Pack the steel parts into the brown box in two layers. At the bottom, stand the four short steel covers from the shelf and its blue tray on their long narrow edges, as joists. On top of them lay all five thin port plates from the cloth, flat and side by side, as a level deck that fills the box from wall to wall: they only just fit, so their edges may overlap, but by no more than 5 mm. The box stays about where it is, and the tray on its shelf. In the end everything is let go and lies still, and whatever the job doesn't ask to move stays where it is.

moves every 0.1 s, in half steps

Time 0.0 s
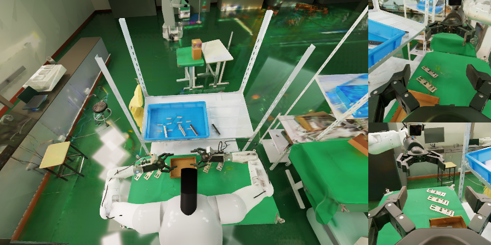C552 R498748367401513504505506600096e611738312 L478751364595511529530492405095e384744284

R506498511497506497500 L494498508497494503500
R514494521495512491500 L491494516493488505500
R527490539490518484493 L477488538484482510492
R534488554487524481493 L468482552476480511492
R540486564486524478489 L462478560476482515489
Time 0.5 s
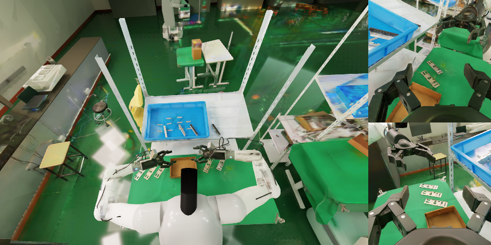C552 R503746376404524516520515597090e616730310 L474749372590522538542479412088e380736283

R544486565483520476493 L465482557474484518494
R544484565482520474491 L468480554475484520492
R541486562482522474493 L470484547475486520495
R537486557484522474491 L472486542476484521493
R535488551486522473494 L477486538476484521495
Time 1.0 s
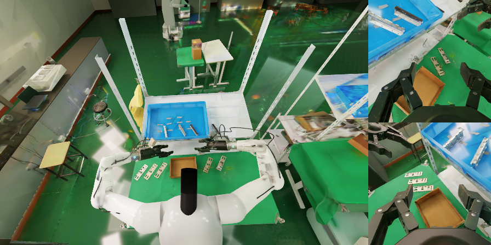C552 R513743392417548528544525586077e616715319 L467745384578546542559466427077e379721297

R532488548487522475493 L480486535480482522494
R529488545487522475495 L482486534480480522500e514422552
R529490545489524474493 L482488532481480524495e517414547
R529488545491526476495e472424535 L482486532483478523500
R529490545491526476493e472420529 L481488530485476522495
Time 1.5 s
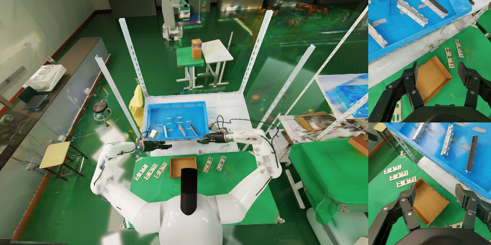C552 R522740403437568538567523570068e609699329 L462742392559567545578466448070e384702310

R529488545494528477495 L483490529487476522500
R529486545496530476493 L483490529488474521495e536412530
R529488545498528477495 L483488529491472522500e540408524
R529488545499530479492e457426515 L482484532493470522494
R532488548501532478494e455424510 L484486531495470521500
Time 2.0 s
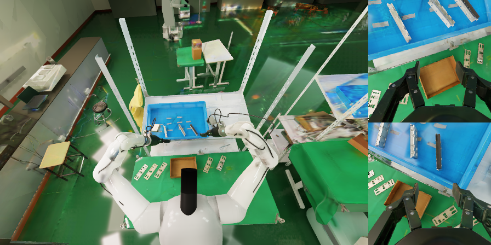C552 R530738415463579549587511547059e598681336 L457740399533580550594477474063e394682318

R531482551499528479492 L480488533499470520494
R530484549493526479495 L480486535501470521500e557424511
R525490536492522484495 L477486536503468520494e559422504
R516492526493514487500e444448505 L478478540506468517495
R509496514496508495500e474460492 L476482540502470516493
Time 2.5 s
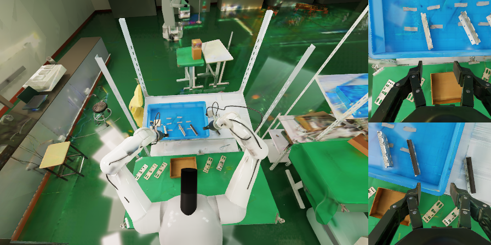C552 R536735424484585550595501530052e583668340 L451736408505583556600492503055e410667323

R499496504 L478484540497472516495
L483488529494478513500e586454514
L488490521493486509500e576460505
Re502484489 L496492512497492503500
Re502484489 L501498504
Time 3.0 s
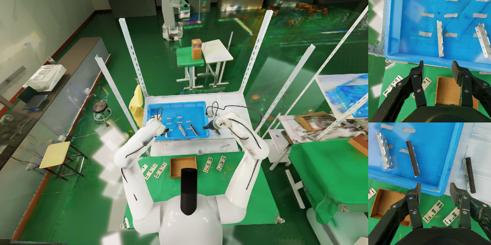C552 R536735424484585550596501529052e583665339 L448734414490585552598500518051e426659326

hold
hold
hold
hold
hold
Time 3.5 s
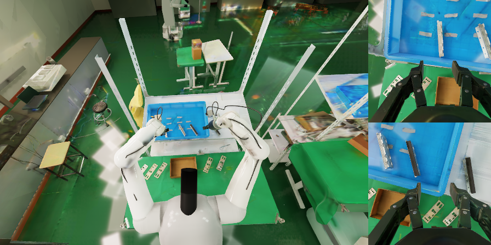C552 R536735424484585550596501529052e583664338 L448734414490585552598500518051e426659326

hold
hold
hold
R486516509501496497500
R470532517502492495500
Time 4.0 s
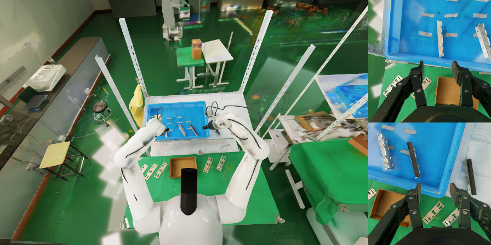C552 R535736425484585550595500531052e582665339 L448734414490585552598500518051e426659326

R448558527504486492500
R434574534503482490500
R429582538503480490500e455526535
R429580538503480490500e451528535
R444562528502486493500
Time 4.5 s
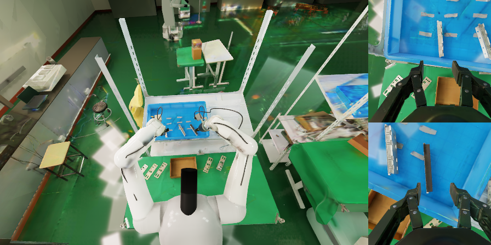C552 R519754434482585550589492545052e574671346 L448734414490585552598500518051e426659326

R457546522502490495500
R479522514503494497500
R493510505
hold
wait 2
R498520511499500498491
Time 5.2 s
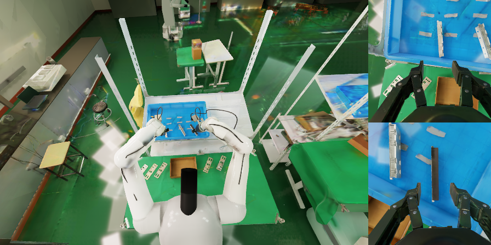C552 R515758437482584551587489548051e570675349 L448734414490585552598500518051e426659326

R493538522499500498491
R492546526498500501487
R494538524498500501491
R494530519500500500494
R492524513
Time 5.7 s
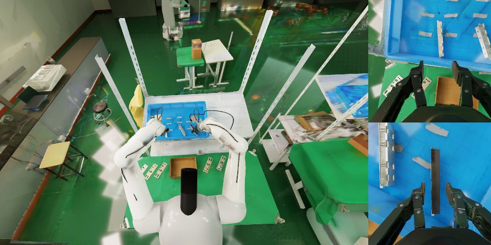C552 R513767442482585550586489549037e566680352 L448734414490585552598500518051e426659326

R497518510
R499514509
R497512510
R497514510
R496514508
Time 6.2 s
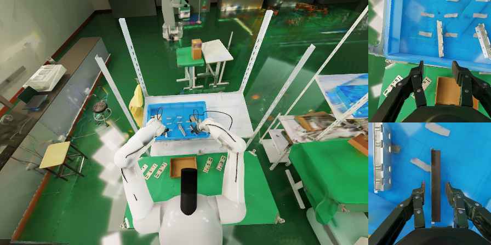C552 R512771444482585550586489549037e565683353 L448734414490585552598500518051e426659326

R496514508
R498510507
R499506504500502500464
R501502502500502500464
R498500501500500500475
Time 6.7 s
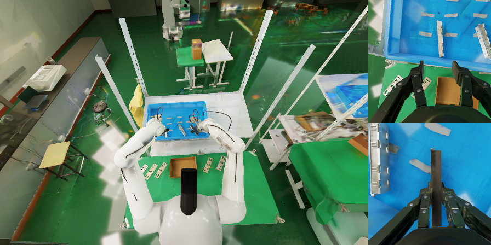C552 R512772445482585550587489549015e564684353 L448734414490585552598500518051e426659326

R498500501500500500486
R498500501500500500486
R500500500500500500486
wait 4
R501478502
R501454502
R496416506
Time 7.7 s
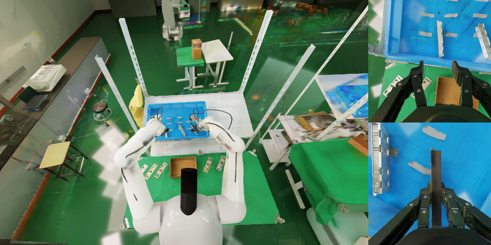C552 R513767445483585550587489549015e563681353 L448734414490585552598500518051e426659326

R493396505 Le505486490
R491400499 Le506482487
R488416490501498502490
R485446465498492501490
R483466447498488501490
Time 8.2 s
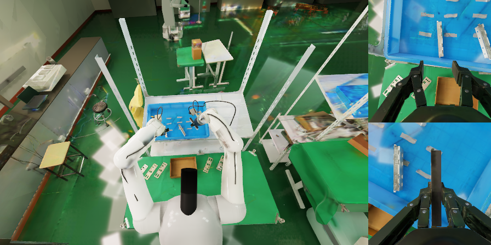C552 R511747441481585549585489552015e559671349 L448734414490585552598500518051e426657325

R481486416498482501490
R481492399497480499490
R479494388497476499490
R477494387497476499490 Le506488492
R477500387496476499490 Le507488491
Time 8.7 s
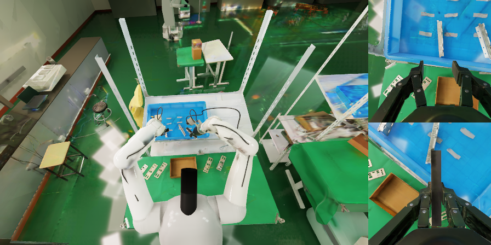C552 R505746415473586542574490567015e573667344 L448734414490585552598500518051e427656324

R472506387495474498490
R471526400490472497490
R467544414485470495490
R465574438483470495490e490524519
R457592456487470498490e486540526
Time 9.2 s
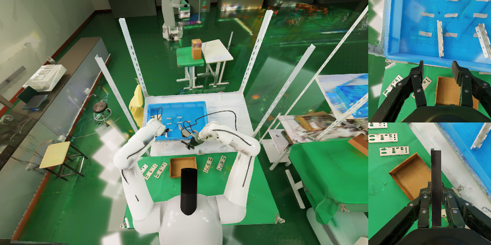C552 R496758394467591526553496584015e575670345 L448734414490585552598500518051e427656323

R460606478492474501490
R460610489496476499490
R463612496498478501490
R460610495501478502490
R463612496503480501490 L501516510
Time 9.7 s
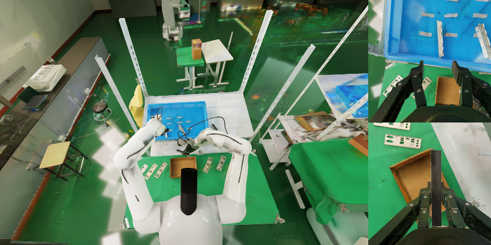C552 R486786393462591516535498594015e572688352 L448734415490585552598500518051e427656324

R460612495504478501490 L503534520502498499500
R462612494504478501490 L502562535503496497500
R463610496503480501490 L502578548505496496500
R463608496500480500490 L499586551505494496500
R463604496497480499490e449586506 L503584550506494498500
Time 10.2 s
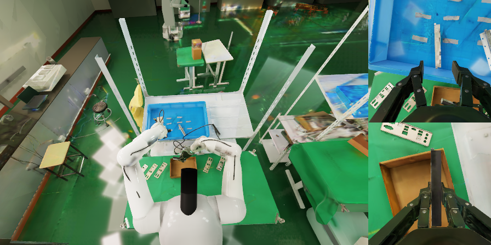C552 R477813392459591511516495599015e566706355 L449751425491583555598496522051e426664330

R469580496496484499490e454570502 L501564540506496498500
R476558494496488499490 L504548528
R484526497 L499522515
R492506494 L496510506e496514508
R495496498 Le495510504
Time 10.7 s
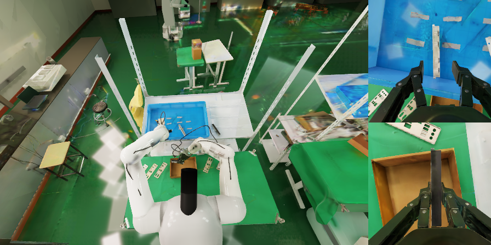C552 R474824391459591506509497600015e559716356 L450759430491582557597496522051e426670333

R497498499
R497498499 L496500499
R497498499 L496500499
hold
hold
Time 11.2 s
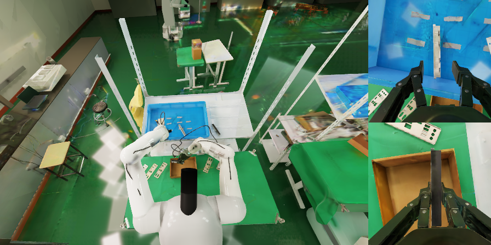C552 R473824391459591506509497600015e559716355 L450759430491582557597496523051e425670334

hold
hold
R500516500
R502534499500502500490
R504556499 L498518513502498499491
R504566499 L496534525502498499491
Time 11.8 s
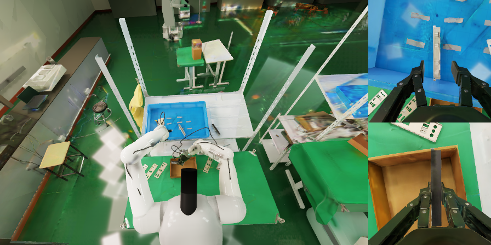C552 R473831391458591506510497600015e558720355 L449761431491581557597495524046e425672334

R504546499 L495530517500500500493
R504532499 L498526518500500500491
R501526502 L500528523500500500493e504536518
R502528499 L499532520498502501495e507538519
R503524501 L501524515
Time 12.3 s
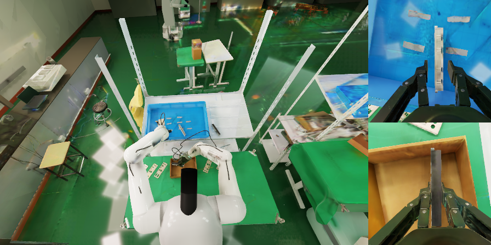C552 R473838391458591506510497600015e557725353 L448768436491582557597495523036e426679338

R503518501 L500514513
R503514501 L504512511
R503510501 L501512510
R503510501 L501512510
R503510501 L500512511
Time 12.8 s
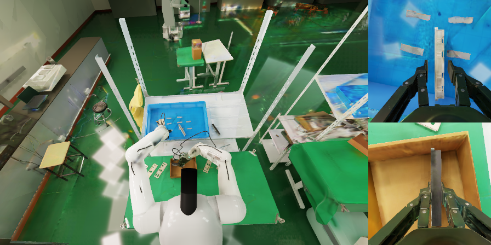C552 R473840391459591506510497600015e556726353 L448771438491582557597494523036e427682339

R502512499 L500512511
R502510499 L501512508e503520508
R502506499500502500516 L501506504501500502464e502516506
R503504501500502500516 L503502501501500502464
R504504501499500498514 L503498501500500500475
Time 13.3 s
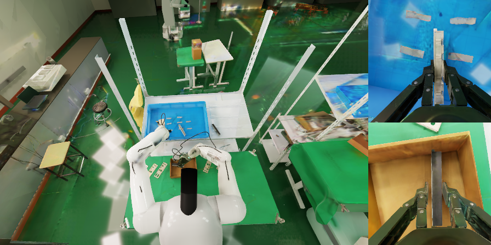C552 R473841391458591507510498599027e556727353 L447773440490582557597495524015e427684340

R507506502499500498505 L504500501500500500485
L504500501500500500485
L504500501500502500485
hold
hold
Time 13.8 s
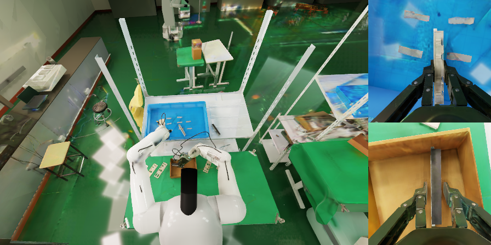C552 R474842391459591506510498599029e556726353 L448773440491582557597495523015e427685340

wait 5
R499478498
R500456500
R502422506
R506402504
R506388506503508503500
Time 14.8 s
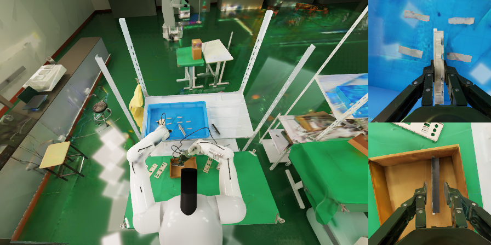C552 R473826390459591506512498599029e559717355 L448773440491582557597495523015e427685340

R511388507505514502500
R520388508507518502500
R522388507507520502500
R525390506503520501500
R524388506496520499500e513436493
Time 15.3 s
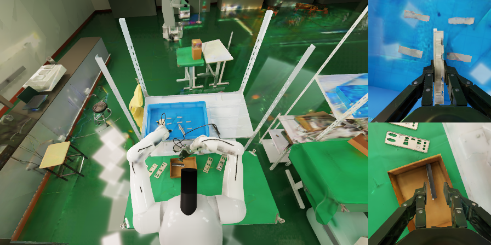C552 R478798391459590515529497596029e568698355 L448773440491582557597495523015e427684340

R518384504496520499500e502434493 L500476500e498500501
R518386504497522499500 L499452503e499490496
R517386500499522498500 L496418506504500499490
R518386502499524498500 L500394506506500498490
R515388507504526499500 L504398501506504498490
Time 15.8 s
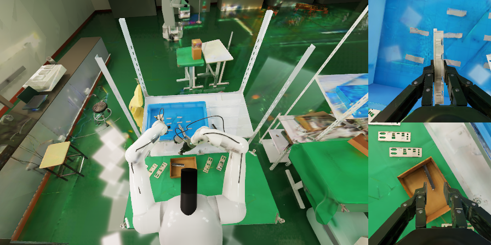C552 R483769391464591521549499587029e567680351 L448756440492581559597494522015e427679338

R517390513506528500500 L506416492504506499490
R515410529511528500500 L511450464500514500490
R514432546511530502500 L512468445499522503490
R517464570514530504508 L515490418498532505490
R517484589515532505508e491484493 L518494407499536504490
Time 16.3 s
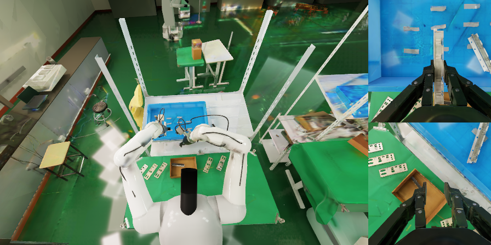C552 R487752403470587538571494570033e564668347 L452747427503581559600496501015e417672331

R513508602517530505512e489502504 L516498403495536504490
R509520609517528507508 L518496407493536505490
R508530605517526507510 L522496412491536503490
R508528601517524507506 L520498412488536502490
R504522577515516505506 L520506419489536500490
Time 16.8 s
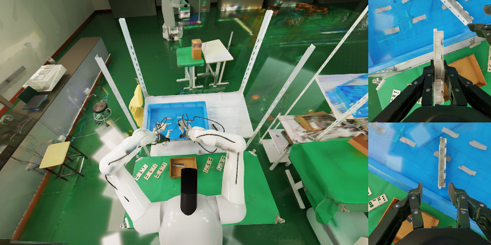C552 R489758428476579556586491549047e561672350 L458747404519585549595498467015e403673322

R506516557512512504500 L519514423489536500490
R502508529507506502500 L518528430489536500490e473504478
R498502507 L520534438491536499490e476506481
L518544449493536498490
Re503510503 L519556453493536498490
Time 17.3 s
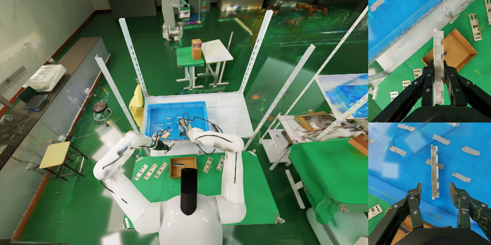C552 R490759433477576560589490545049e560675351 L463755388533588534577495437015e397677318

Re503512503 L518574462495536498490
L519582470497536499490
L518596472500536500490
L519600476502538499490
L517606477503538501490
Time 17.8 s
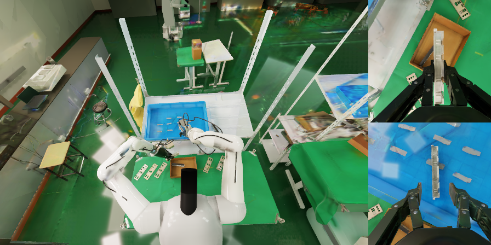C552 R489759433477576560588490546049e560676352 L468778380542588520550496414015e393693321

L517606477503536501490
L519608476505536502490
L519610476506536506490
L521610476505536507490
L521608476502538506490
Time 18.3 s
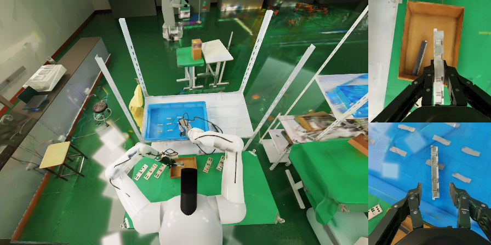C552 R489759433477576561588490546049e560676352 L472805375544589510518502402015e396708325

L517602477498536505490
L519596476496534506490
L518574479495528504490
L515556482497520503490
L507528491499510503490
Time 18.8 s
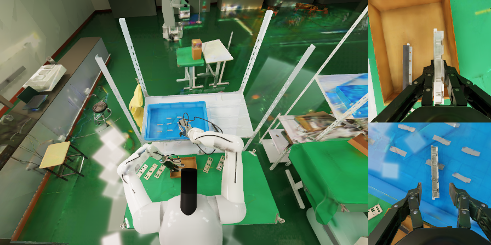C552 R489759433477576561588490546049e560677352 L476824371542591498494501400015e405718331

L502510495
hold
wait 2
R495518517501498502494 L499524503500498500490
R490536531503498501494 L499548504
R491542535501500502488 L497556499
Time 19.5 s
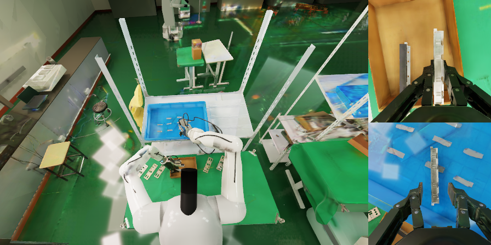C552 R488763437476576561588490546044e559680353 L476830371542591498494501400015e407722332

R487536530500500500491 L501544497
R488528526500500500494 L502534499
R490524519 L502528499
R494518513 L500520500
R495514510e496520506 L499516498
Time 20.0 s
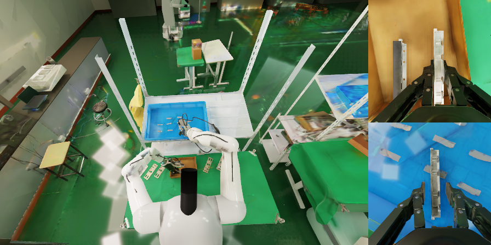C552 R487770442476576561588490547037e556686355 L476837371542591498494501400015e408726332

R493512511e496520506 L499514498
R493512511 L501512497
R493510509 L502510499
R493510509 L502512499
R493510509 L500512500
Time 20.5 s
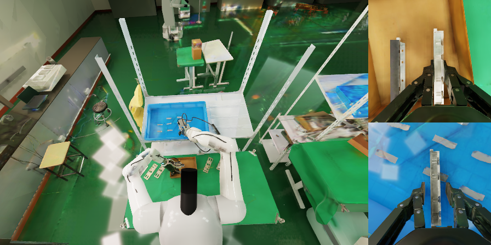C552 R486772445476576561588490547037e555689356 L476839371542591498494501400015e409728331

R496506506502500499463 L499508498498498501515
R496502501502498499463 L502502499500498500515
R497504499500498500474 L501502497500500500513
R502504499500500500486 L499502498
R502504499498502501486 L497502499
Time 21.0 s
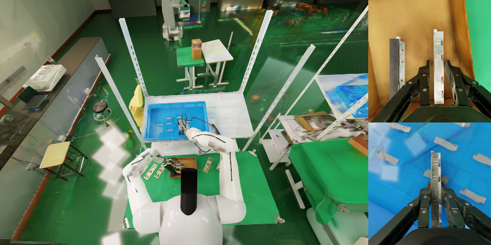C552 R485772445475575561588490547015e555690356 L476840372542591498495500400028e409728331

R502504499500500500486
R502504499
R502504499
R502504499
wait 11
L500478500
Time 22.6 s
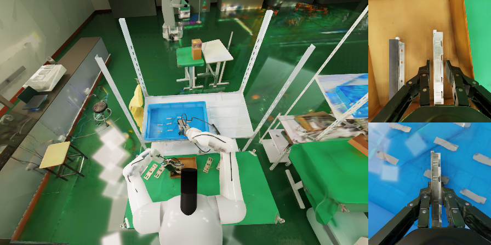C552 R485772445475575562588490547015e555690356 L476839371542591498494500400028e409727332

L500454500
L491426505503504501500
L487412505505508502500
R502480499 L477428508508522504506
R503458501 L469452507510532505506
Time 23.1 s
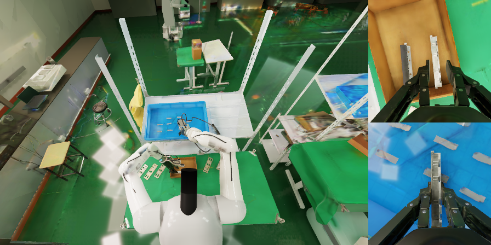C552 R486771445476576561588490547015e555688355 L473823371540592496482503402031e407718333

R498416507 L467476503511534507508
R491388510502500506490 L470484506513534506505
R490392501502498506490e500454487 L469492507511534507507
R495410493 L467496508511534507505
R501438472501494502490 L468498505511536507507
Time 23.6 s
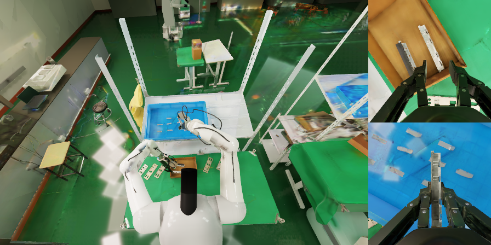C552 R486751444474575561587491548015e555678353 L465821372533594493451511413041e409714335

R500456451501488502490 L464500506513536506505
R510476420498482501490 L464502506513534506507
R513482404497478499490 L463502505511534507500
R517488392490476497490 L463502505511536507506
R515486388485474495490 L464502506511534507500
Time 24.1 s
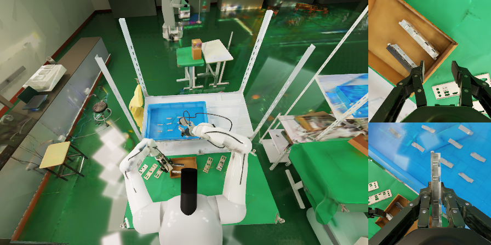C552 R489748421466579550577492564015e569674349 L457821372526596493425516436050e409713335

R513488389482472496490 L464504506511534507506
R513494389482470496490 L463504505513536506500e492480496
R514516404482470498490 L463504505513534508505e487480494
R511532418485470499490 L464502506513534506500
R511564441488470502490 L465504508511536507505
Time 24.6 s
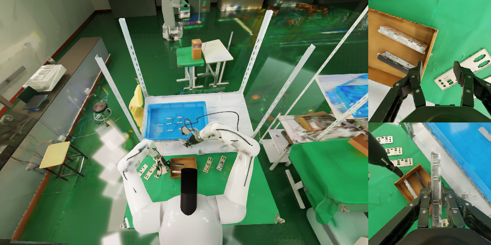C552 R492754397458587527555501583015e579677346 L449823373519598496408516466057e407710334

R509580459491468505490 L462506507511534507500
R508598482494474506490 L466506506513534506500
R502602499499478509490e534578501 L463508505513534506500
R503606509503482508490 L464508506513536508500
R505610509505484507490 L464508506512536509500
